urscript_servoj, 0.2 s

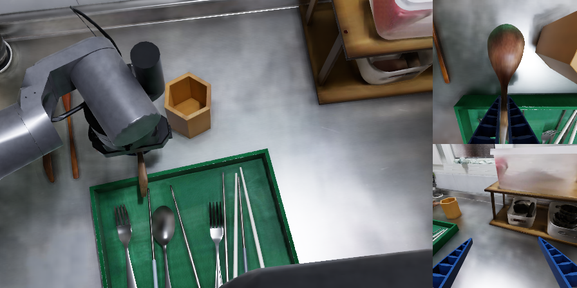R joints 22 -11 -61 -110 73 -81 15, 246 -409 204, 90 37 -25, 38 -93 -1, 101. L joints -69 45 -67 -92 70 82 23, 394 135 76, 7 5 -100, 9 -99 -4, 9. Camera 140 28 841, 31 -4 -95, -12 -99 0
servoj([0.3912, -0.2007, -1.0713, -1.9212, 1.2775, -1.4216, 0.2645]) # right
rq_move(0) # right
servoj([-1.2043, 0.7901, -1.1704, -1.6043, 1.2190, 1.4323, 0.4030]) # left
rq_move(233) # left

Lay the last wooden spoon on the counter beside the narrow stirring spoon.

servoj([-1.1956, 0.8046, -1.1206, -1.4072, 1.2591, 1.3931, 0.5985]) # left
rq_move(255) # left
